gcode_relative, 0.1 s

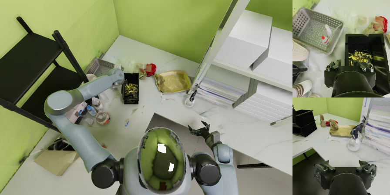R 293 -326 113, 77 23 -60, 28 -96 -2, 103. L 608 189 154, 35 -2 -94, -3 -100 1, 37. Camera -11 46 1205, 43 -3 -90, -5 -100 1

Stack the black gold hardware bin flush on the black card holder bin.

T2 G91 G1 X0.0 Y0.0 Z0.0 A0.0 B0.0 C0.0 S38.9
